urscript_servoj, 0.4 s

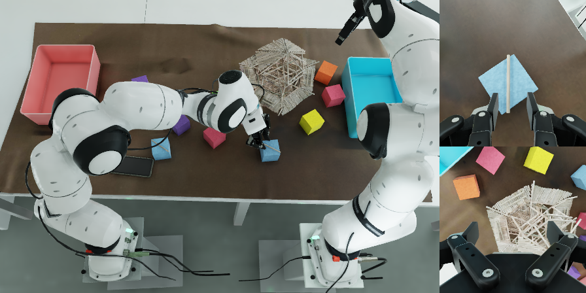R joints 11 11 -19 -82 17 86 121, 595 -383 338, -10 22 -97, -79 58 21, 88. L joints -25 17 -35 -119 -22 145 80, 315 -147 100, -20 -40 -89, -89 46 0, 36. Camera -175 9 1197, 39 0 -92, 3 -100 1
servoj([0.1958, 0.1938, -0.3279, -1.4360, 0.2943, 1.5087, 2.1093]) # right
rq_move(0) # right
servoj([-0.4356, 0.2954, -0.6139, -2.0839, -0.3855, 2.5319, 1.3986]) # left
rq_move(149) # left

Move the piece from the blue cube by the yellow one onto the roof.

servoj([-0.4111, 0.3519, -0.6379, -2.0735, -0.4451, 2.5695, 1.4729]) # left
rq_move(150) # left
